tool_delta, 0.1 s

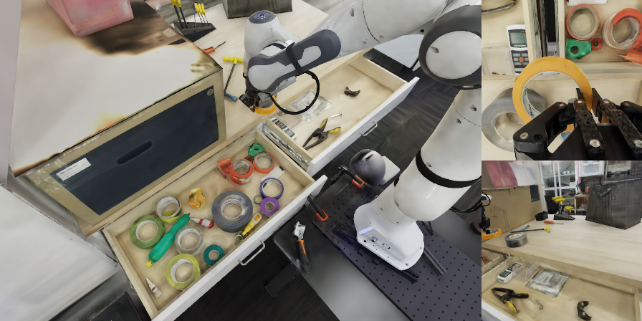R 51 701 680, 0 100 4, -78 2 -63, 16. Camera 800, 0 84 54, 100 0 0

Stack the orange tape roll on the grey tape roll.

R462473498498503498484
